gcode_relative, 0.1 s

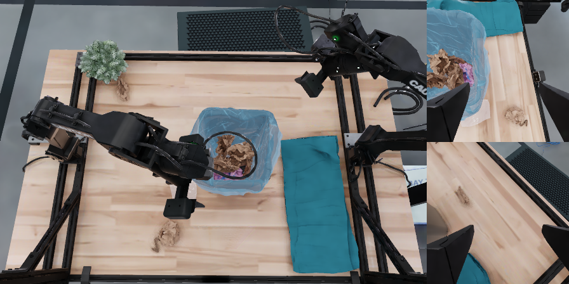R 176 -246 249, 36 45 -82, 78 -62 0, 80. L -159 32 300, -19 -52 -84, -98 13 14, 79. Camera -298 11 1019, 32 0 -95, 1 -100 1

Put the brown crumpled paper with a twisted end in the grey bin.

T1 G91 G1 X0.0 Y0.0 Z0.0 A0.0 B0.0 C0.0 S79.4
T2 G91 G1 X-12.1 Y7.7 Z-20.6 A4.1 B0.7 C3.1 S79.8
